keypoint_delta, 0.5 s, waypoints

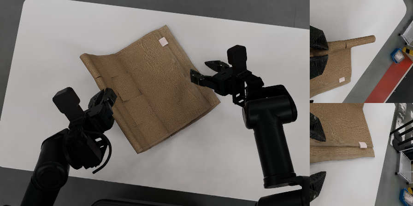R 141 1272 362, -55 66 50, 82 32 48, 59. L -141 1120 245, 9 72 69, 87 -40 30, 10. Camera 1312, 0 98 19, 100 0 0

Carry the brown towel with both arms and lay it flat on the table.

R492526494496499499503502503 L500500500492504497509496503
